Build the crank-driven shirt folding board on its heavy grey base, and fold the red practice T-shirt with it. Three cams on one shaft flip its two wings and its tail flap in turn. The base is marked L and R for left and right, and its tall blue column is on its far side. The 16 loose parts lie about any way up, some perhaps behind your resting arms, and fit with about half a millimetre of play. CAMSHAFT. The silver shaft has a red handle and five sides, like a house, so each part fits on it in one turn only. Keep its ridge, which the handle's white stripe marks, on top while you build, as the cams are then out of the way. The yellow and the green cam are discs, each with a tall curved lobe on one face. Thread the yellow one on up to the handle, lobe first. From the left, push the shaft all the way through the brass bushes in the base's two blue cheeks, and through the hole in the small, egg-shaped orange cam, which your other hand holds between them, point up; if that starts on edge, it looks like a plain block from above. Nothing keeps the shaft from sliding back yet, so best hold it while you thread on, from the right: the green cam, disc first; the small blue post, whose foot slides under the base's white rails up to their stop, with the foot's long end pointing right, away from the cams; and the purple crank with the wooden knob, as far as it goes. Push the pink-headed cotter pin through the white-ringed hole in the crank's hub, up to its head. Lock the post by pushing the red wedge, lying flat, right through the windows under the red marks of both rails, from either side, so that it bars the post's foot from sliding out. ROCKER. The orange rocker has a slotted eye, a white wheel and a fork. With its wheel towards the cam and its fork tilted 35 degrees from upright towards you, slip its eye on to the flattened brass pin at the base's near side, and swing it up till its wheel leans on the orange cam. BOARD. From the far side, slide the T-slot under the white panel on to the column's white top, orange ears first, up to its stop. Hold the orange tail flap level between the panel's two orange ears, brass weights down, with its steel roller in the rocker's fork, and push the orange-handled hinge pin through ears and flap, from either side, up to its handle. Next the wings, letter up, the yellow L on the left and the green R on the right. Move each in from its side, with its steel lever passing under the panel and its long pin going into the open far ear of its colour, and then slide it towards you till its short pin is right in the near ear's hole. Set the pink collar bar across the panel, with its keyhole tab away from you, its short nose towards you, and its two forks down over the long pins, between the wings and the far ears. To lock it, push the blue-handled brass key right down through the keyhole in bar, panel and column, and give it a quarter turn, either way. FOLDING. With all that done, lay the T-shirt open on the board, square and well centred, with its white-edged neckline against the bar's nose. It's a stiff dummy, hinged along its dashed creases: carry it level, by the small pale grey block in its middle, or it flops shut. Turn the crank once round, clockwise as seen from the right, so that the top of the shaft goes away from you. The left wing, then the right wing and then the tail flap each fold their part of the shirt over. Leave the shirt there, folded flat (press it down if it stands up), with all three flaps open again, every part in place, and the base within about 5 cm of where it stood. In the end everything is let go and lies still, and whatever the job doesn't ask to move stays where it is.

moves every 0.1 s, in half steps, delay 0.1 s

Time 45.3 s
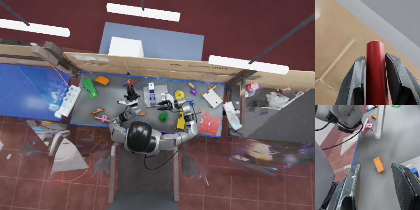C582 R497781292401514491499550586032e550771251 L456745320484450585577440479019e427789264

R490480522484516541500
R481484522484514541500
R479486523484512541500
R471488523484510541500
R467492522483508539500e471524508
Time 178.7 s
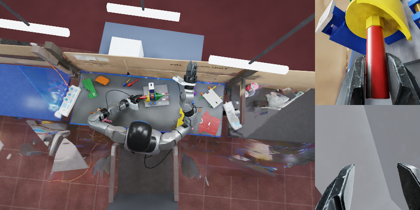C582 R551696332522449583529422445045e547755267 L472798311583534544508571430019e402760265

R700478397540552584500e462500537
R692530397533550589500e461498535
R672580408525546593500e459496534
R644626425517540594500e458496532
R613662439509536598500e456496529
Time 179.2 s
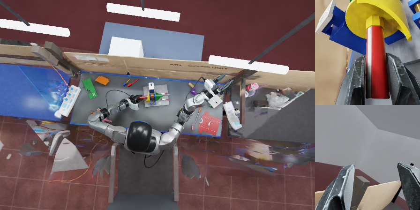C582 R593705312580471553544467416045e538756275 L472798311583534544508571430019e402760265

R572684454503530597500e455494527
R534700468496524594500e454494524
R495700482491518589500e454494522
R462694487486516585500e455494520
R434678489483512580500e456492516
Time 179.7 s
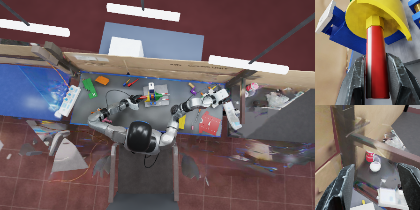C582 R601753305584540536540498408045e529755280 L472798311583534544508571430019e402760265

R412656494481508574500e456490514
R400638492479504567500e459490513
R394614492477502560500e462492510
R394590492477498552500e464490508
R399568490477496543500e467490507
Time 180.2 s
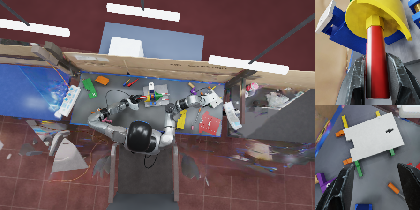C582 R579789302548585523535506406045e520755282 L472798311583534544508571430019e402760265

R406552487477496535500e467492505
R422532490482496526500e472492504
R438518492486496519500e478492504
R460502495489496509500e482492503
R482490499493496502500e489492501
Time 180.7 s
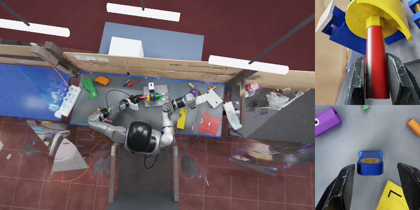C582 R559802298521597511534503406045e515754283 L472798311583534544508571430019e402760265

R500480506498496493500e493492502
R510474509499496489500
R516470511502496486500
R515470513504496487500
R517470513502496486500
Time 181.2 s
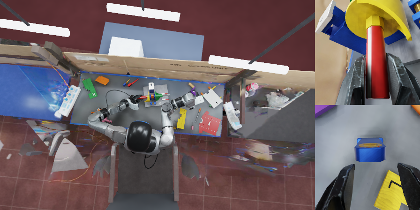C582 R557803298517598509535503406045e515754283 L472798311583534544508571430019e402760265

R518470509500496485500
R518470511502496486500
R517470513504496487500
R517470513504496487500
R517472513504496487500
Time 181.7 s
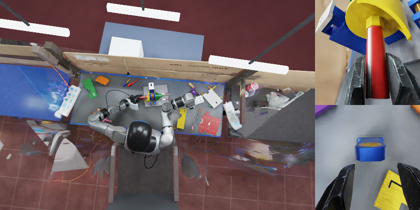C582 R557803298518598509535502406045e514754283 L472798311583534544508571430019e402760265

R518472511502496486500
R518470511502496486500
R518472511502496486500
R518470511502496486500
R518470511502496486500
R518470511502496486500
R517470513504496487500
R517472513504496487500
R518472511502496486500
R518470511502496486500
R518470511502496486500
R518472511502496486500
R518472511502496486500
R518470511504496487500
R518470511502496486500
R518470511502496486500
R518472509500496485500
